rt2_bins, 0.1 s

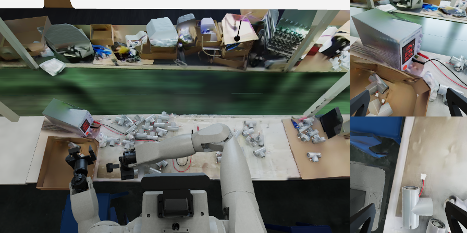R 346 266 97, -6 31 -95, 98 18 0, 83. L 433 480 213, 90 26 -36, 28 -96 2, 89. Camera 29 20 1322, 48 -3 -88, -2 -100 2

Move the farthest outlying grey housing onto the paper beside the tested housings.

0 129 127 130 128 127 129 0 128 128 128 128 128 128 2
